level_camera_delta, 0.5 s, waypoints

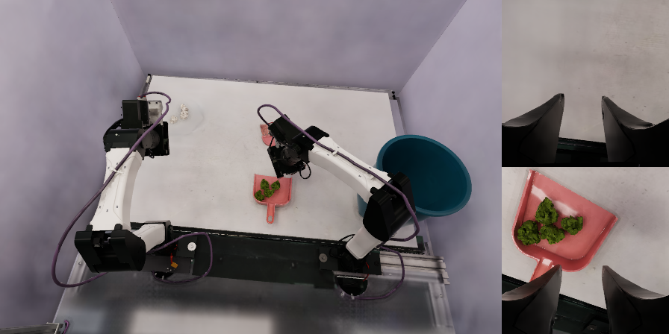R 124 821 402, -13 95 27, 93 2 36, 41. L -285 749 450, -3 82 58, 100 0 5, 39. Camera 947, 1 89 46, 100 -1 0

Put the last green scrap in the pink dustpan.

R596441473522506505501 L500500500500500500501
